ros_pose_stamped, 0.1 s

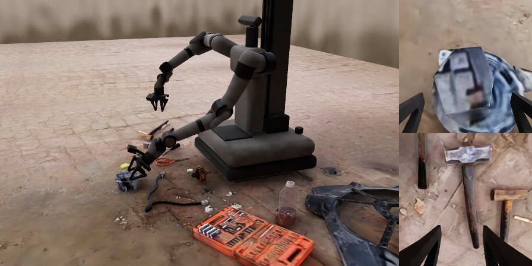R 343 -450 227, 3 2 -100, 70 -71 1, 43. L 610 41 77, 76 -9 -65, -9 -100 3, 89. Camera 868 1701 882, -32 -88 -34, -94 34 0
right_pose: {position: {x: 0.3432, y: -0.4500, z: 0.2270}, orientation: {x: -0.925, y: -0.380, z: -0.021, w: 0.004}}
right_gripper: {position: 0.0431}
left_pose: {position: {x: 0.6096, y: 0.0415, z: 0.0773}, orientation: {x: 0.906, y: -0.033, z: 0.420, w: 0.033}}
left_gripper: {position: 0.0891}

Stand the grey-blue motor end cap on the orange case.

right_pose: {position: {x: 0.3410, y: -0.4487, z: 0.2251}, orientation: {x: -0.925, y: -0.380, z: -0.020, w: 0.007}}
right_gripper: {position: 0.0446}
left_pose: {position: {x: 0.6097, y: 0.0426, z: 0.0767}, orientation: {x: 0.906, y: -0.033, z: 0.420, w: 0.033}}
left_gripper: {position: 0.0900}
